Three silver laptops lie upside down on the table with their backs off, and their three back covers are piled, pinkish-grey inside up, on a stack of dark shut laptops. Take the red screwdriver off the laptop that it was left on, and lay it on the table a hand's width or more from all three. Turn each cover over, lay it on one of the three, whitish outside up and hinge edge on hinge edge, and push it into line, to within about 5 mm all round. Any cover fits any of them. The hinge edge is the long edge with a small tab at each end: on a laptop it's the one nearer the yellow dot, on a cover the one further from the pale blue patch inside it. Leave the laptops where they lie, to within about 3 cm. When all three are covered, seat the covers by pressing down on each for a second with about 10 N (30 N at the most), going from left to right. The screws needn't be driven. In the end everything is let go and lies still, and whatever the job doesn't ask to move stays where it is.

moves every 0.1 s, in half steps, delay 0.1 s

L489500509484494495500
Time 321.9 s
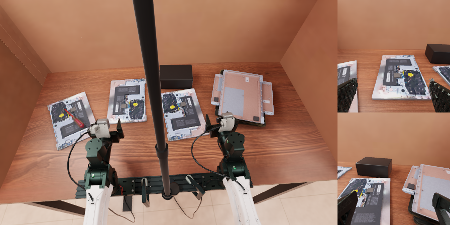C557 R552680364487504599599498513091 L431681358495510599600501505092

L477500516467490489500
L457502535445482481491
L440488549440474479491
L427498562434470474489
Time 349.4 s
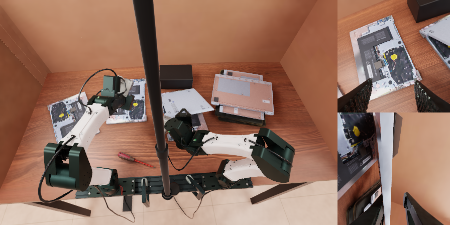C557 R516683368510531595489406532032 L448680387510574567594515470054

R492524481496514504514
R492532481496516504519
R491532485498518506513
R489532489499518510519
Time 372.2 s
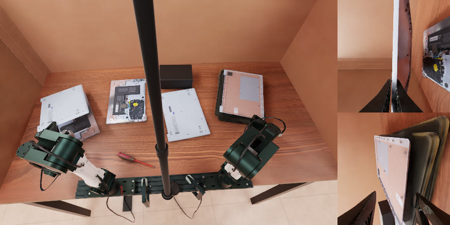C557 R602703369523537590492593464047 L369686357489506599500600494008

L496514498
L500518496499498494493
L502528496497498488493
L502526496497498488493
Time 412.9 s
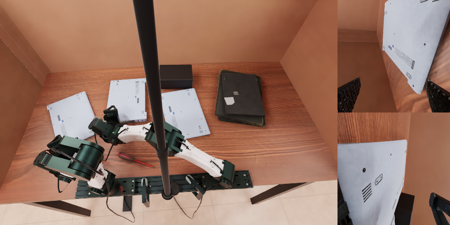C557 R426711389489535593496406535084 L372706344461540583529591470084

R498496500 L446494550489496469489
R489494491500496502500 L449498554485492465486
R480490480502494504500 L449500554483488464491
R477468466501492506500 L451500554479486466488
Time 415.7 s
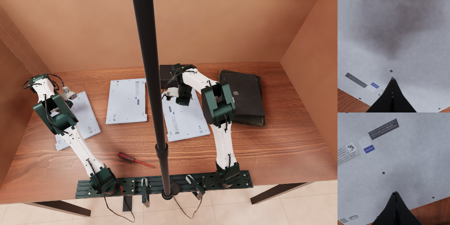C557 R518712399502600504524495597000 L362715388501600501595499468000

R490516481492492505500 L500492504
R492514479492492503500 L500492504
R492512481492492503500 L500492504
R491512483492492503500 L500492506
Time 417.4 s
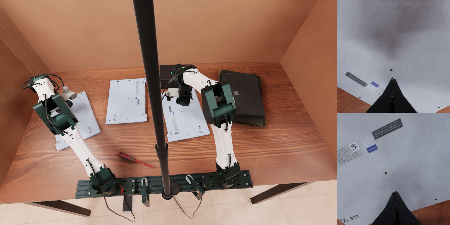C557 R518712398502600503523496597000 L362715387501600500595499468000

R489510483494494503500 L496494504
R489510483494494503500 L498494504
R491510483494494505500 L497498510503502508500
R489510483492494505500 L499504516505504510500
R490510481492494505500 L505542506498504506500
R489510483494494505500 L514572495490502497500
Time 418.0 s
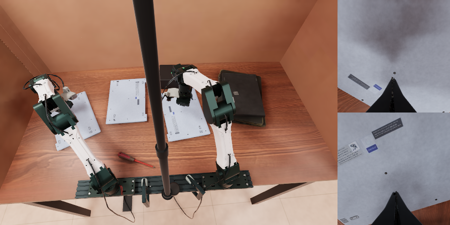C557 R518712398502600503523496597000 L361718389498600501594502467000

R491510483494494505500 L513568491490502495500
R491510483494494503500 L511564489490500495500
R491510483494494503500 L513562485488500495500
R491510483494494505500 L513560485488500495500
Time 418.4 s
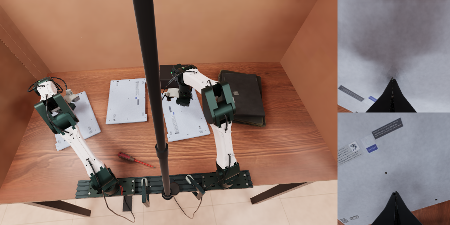C557 R518712398502600503523496597000 L362723388499600500594501467000

R489510483494494505500 L515558483489500493500
R490510481492494505500 L518568479487500493500
R490510481492494505500 L522576474483500491500
R491510483494494505500 L527584468479500488500
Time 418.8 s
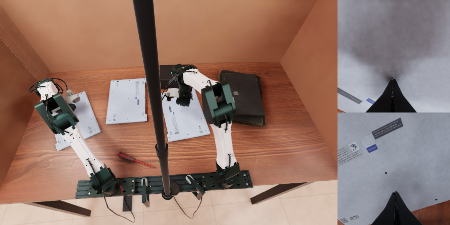C557 R518712398502600503523496597000 L362723388499600500594501467000

R491510483494494503500 L531592462477500486500
R491510483494494503500 L536600457473500484500
R491510483494494505500 L538606453471500482500
R489510483494494505500 L540610451471500482500
R490510481492494505500 L540610449470500479500
R491510483494494505500 L540612449470500479500
R491510483494494505500 L540614449470502479500
R491510483494494503500 L540614451471502482500
R490510481494494503500 L540614449469500481500
R491510483494494505500 L543616445468500479500
R489510483494494505500 L542616447470502479500
R490510481492494505500 L542618447470500479500
R490510481492494505500 L543620445468500479500
R491510483494494505500 L543620445468502479500
R491510483494494503500 L534586459475502484500
R491510483494494503500 L522554474485500491500
R491510483494494505500 L513530485490500495500
R490510481492494505500 L506506495496500500500
R490510481492494505500 L500478502500500502500
R489510483494494505500 L493448511505500506500
R491510483494494503500 L508426527509506507500
R491510483494494503500 L521410542515510507500
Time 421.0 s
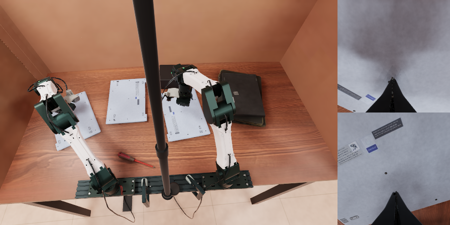C557 R518712398502600503523496597000 L362719389499600500594501466000

R491510483494494505500 L570430554512522503500
R490510481492494505500 L609452567510532499500
R490510481492494505500 L642470580510540499500
R489510483494494505500 L658484583510544499500
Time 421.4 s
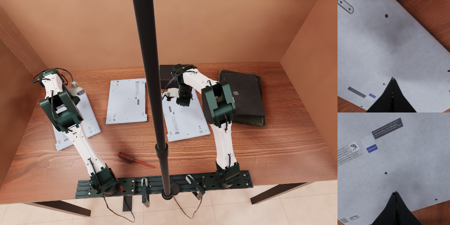C557 R518712398502600503523496597000 L376713398498600503589503454000

R491510483494494505500 L663488572510544499500
R491510483494494503500 L659488569512544501500
R491510483494494503500 L658486559514542503500
R491510483494494505500 L654486555516540505500
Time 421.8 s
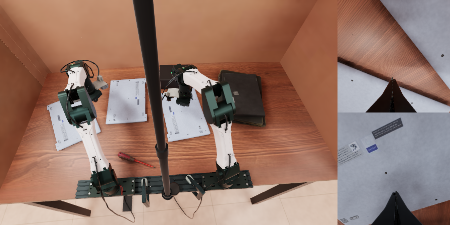C557 R518712398502600503523496597000 L406714412498600509572507431000

R490510481492494505500 L656488549516536505500
R490510481492494505500 L657490547518534505500
R489510483494494505500 L633492537516528505500
R491510483494494505500 L608490525514522503500
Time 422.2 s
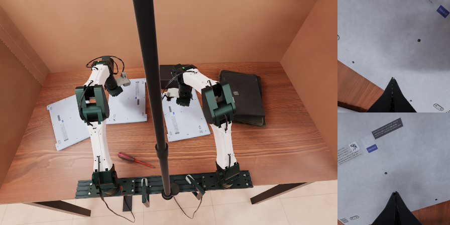C557 R518712398502600503523496597000 L433714420500598517556515418000

R491510483494494503500 L557490513510510503500
R491510483494494503500 L518490503506502502500
R491510483494494505500 L489496493500498502500
R490510481492494505500 L481502488496498500500
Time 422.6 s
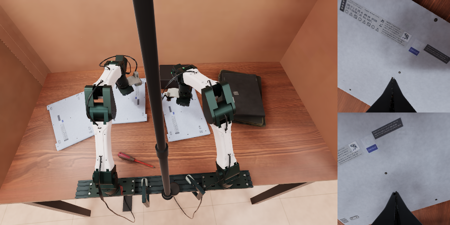C557 R518712398502600503523496597000 L438714421500598519553516416000

R490510481492494505500 L483502489
R489510483494494505500 L485500491
R491510483494494503500 L491500491
R491510483494494503500 L495500492
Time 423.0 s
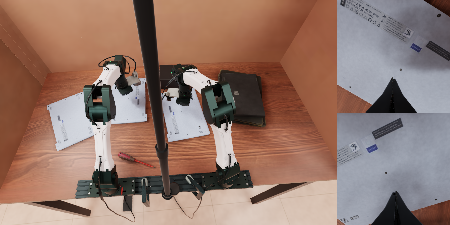C557 R518712398502600503523496597000 L437714421500598518553516417000

R491510483494494505500 L495500492
R490510481494494505500 L495500492
R490510481492494505500 L495500492
R492510481492494505500 L495500492
R491510483494494505500 L495500492
R489510483494494503500 L495498494
R490510481494494503500 L494494498
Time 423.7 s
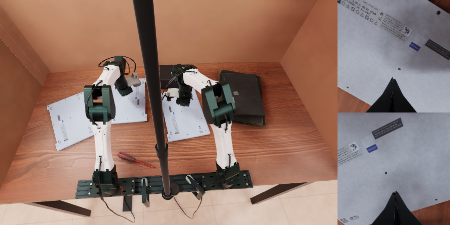C557 R518712398502600503523496597000 L436715420500599517553514417000

R491510483494494505500 L498492500
R489510483492494505500 L500492500
R490510481492494505500 L500492500
R489510483494494505500 L506498504506500500500
R491510483494494505500 L511502509508500501500
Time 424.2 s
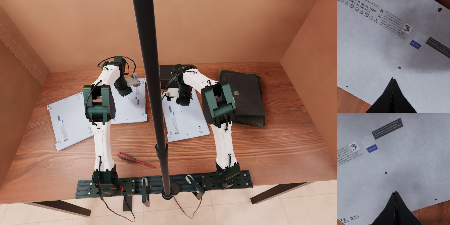C557 R518712398502600503523496597000 L436716419500599517554514417000

R491510483494494503500 L512540503502500502500
R491510483494494503500 L510574495494500501500
R491510483494494505500 L509572491490500501500
R489510483494494505500 L507566491490500501500
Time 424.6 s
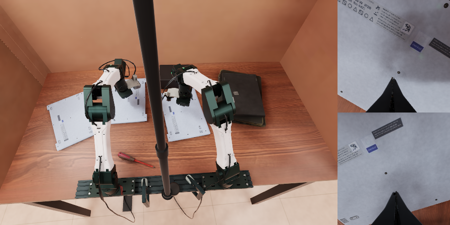C557 R518712398502600503523496597000 L436720419500598518554515417000

R490510481492494505500 L509564489490500501500
R491510483494494505500 L509566485488500501500
R491510483494494505500 L508568477484500503500
R491510483494494503500 L508568471480500502500
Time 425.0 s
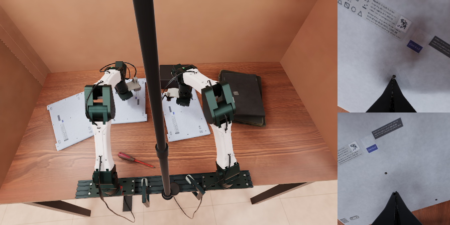C557 R518712398502600503523496597000 L436723418500599516554514417000

R490510481494494503500 L507574464478500502500
R491510483494494505500 L505582458476500502500
R490510481492494505500 L506590454472500502500
R490510481492494505500 L506598446468500503500
R489510483494494505500 L507606440466500503500
R491510483494494505500 L506612432462500503500
R491510483494494503500 L504618428460500503500
R491510483494494503500 L504624422458500503500
R491510483494494505500 L507626420458500503500
R489510483494494505500 L507628418456500502500
R490510481492494505500 L505628418456500502500
R489510483494494505500 L505628418456500502500
R491510483494494505500 L505630416454500502500
R491510483494494503500 L507632414454500502500
R491510483494494503500 L507634412454500502500
R491510483494494505500 L505634410452500502500
R490510481492494505500 L505634412452500502500
R490510481492494505500 L505636410452500502500
R489510483494494505500 L507616420458500503500
R491510483494494505500 L508592432464500503500
R491510483494494503500 L509560461478500502500
R491510483494494503500 L507532487490500501500
R491510483494494505500 L508506503498500502500
R490510481492494505500 L508480519508500501500
R490510481492494505500 L508452525512500501500
R489510483494494505500 L508422529516500501500
R491510483494494503500 L507404507520500500514
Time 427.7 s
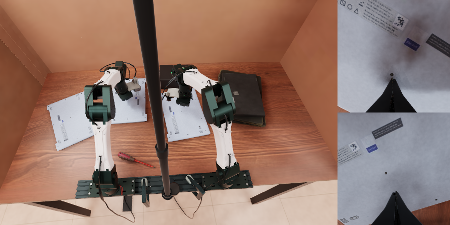C557 R518712398502600503523496597000 L436721417500599515554512416000

R491510483494494503500 L507396483524500500512
R491510483494494505500 L507408436528500500532
R489510483494494505500 L508430406528500500523
R490510481492494505500 L508460380524500500536
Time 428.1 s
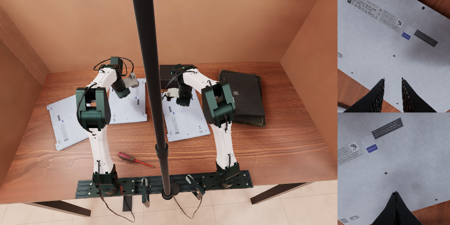C557 R518712398502600503523496597000 L436705409500595530554525419035

R492510481494494505500 L508478378524500498525
R491510483494494505500 L507496392520500498525
R491510483494494503500 L505506410516500499514
R489508483494494503500 L506508452508500499507
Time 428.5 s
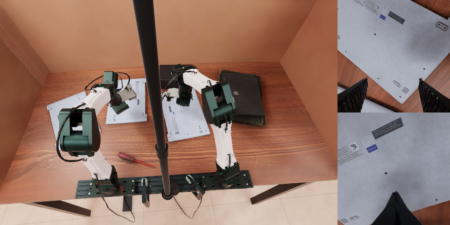C557 R518712398502600503523496597000 L436702389500590543554536424072

R491508483494494505500 L508508481
R489508483494494505500 L504508498500500500500
R489508483494494505500 L498512496496500500500
R489508483494494505500 L498508498
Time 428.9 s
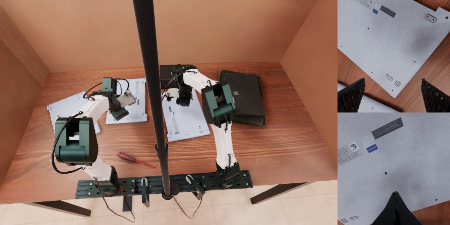C557 R518712398502600503523496597000 L435703386500591543554536424072

R491508483494494505500 L500506500
R491508483494494505500 L500506500
R489508483494494505500 L500506500
R489508483494494503500 L500506500
R489508483494494503500 L500506500
R491508483494494505500 L500506500
R489508483494494505500 L500506500
R489508483494494505500 L502506500
R489508483494494505500 L502506500
R489508483494494505500 L502506500
R491508483494494505500 L502506500
R491508483494494505500 L502506500
R486532477490492505500 L502506500
R482556470488490505500 L502506500
R485568469486490505500 L502506500
R487570465484490503500 L502504500
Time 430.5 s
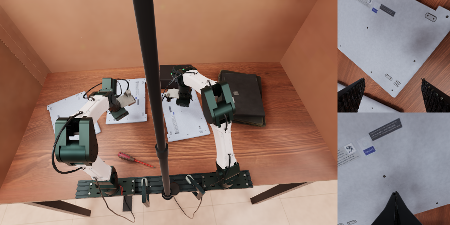C557 R518717398502600503522497597000 L435703386500591542554535423072

R487554467488490505500
R485542469490490505500
R487538467488490505500
R487538465486492505500
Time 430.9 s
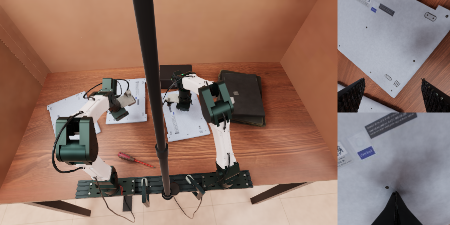C557 R519722397503600501522498598000 L435703386500591542554535423072

R489546459482492503500
R494554451478492500500
R497562444474492500500
R499570438472492498500
R501576434470492498500
R504580428466492497500
R504580428466492495500
R504582426466492495500
R504582428466492497500
R504584428466492495500
R504584426466492495500
R504586426466492495500
R504586424464492495500
R506588422464492495500
R506588424464492495500
R506588422464492495500
R497556444474492500500
R487524467486492505500
R482500476491492507500
R477478488497492510500
R477444492503492512500
R472412500509492515500
R482394478517492517522
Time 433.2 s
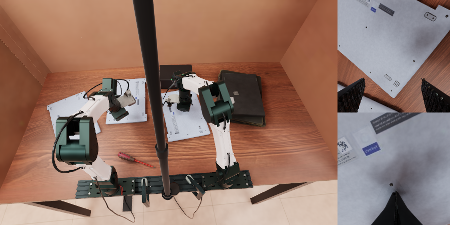C557 R519721395504600498522501598000 L435704386500591542554535423072

R494382455524492520522
R511388415530490523540
R521408391534490523534
R523440388526490520537
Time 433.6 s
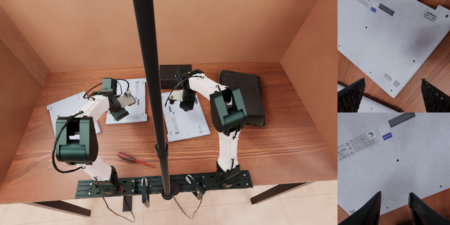C557 R524703385495598518523483596057 L435704386500591542554535423072

R520464399521490518522
R505486434511490513509
R495498457501490508500
R490504479498492506500
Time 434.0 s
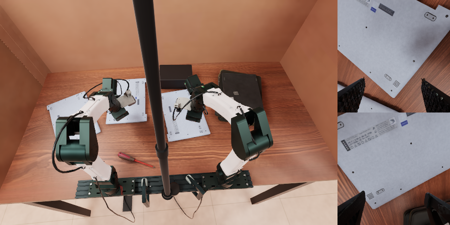C557 R527699377492596526523477594072 L435704386500591542554535423072

R494510481494494503500
R494510481494494503500
R494508481494494503500
R493508483494494503500
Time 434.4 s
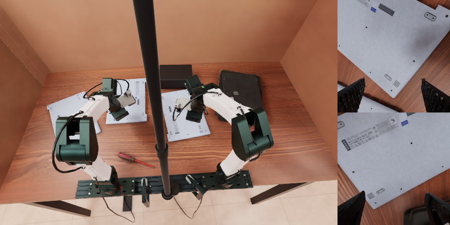C557 R527699377492596526523477594072 L435704386500591542554535423072

R494510481494494503500
R491508483494494503500
R492508481494494503500
R491508483494494503500
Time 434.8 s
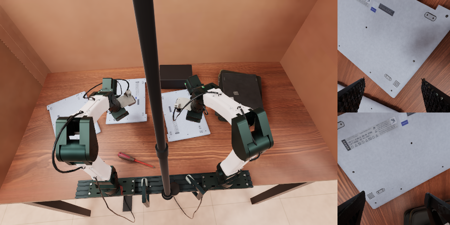C557 R527699377492596526523477594072 L435704386500591542554535423072

R491508483494494503500
R491508483494494505500
R491508483494494505500
R491508483494492503500
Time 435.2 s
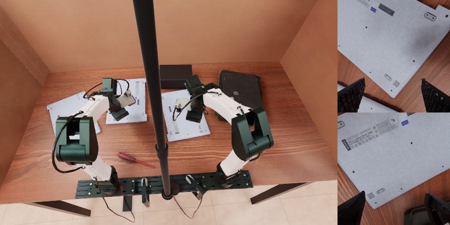C557 R527699377492596526523477594072 L435704386500591542554535423072

R491508483494492503500
R491508483494494503500
R491508483494494503500
R491508483494494503500
R491508483494494503500
R491508483494494505500
R491508483494494505500
R491508483494492503500
R491508483494492503500
R491508483494494503500
R491508483496494504500
R491508483494494503500
done
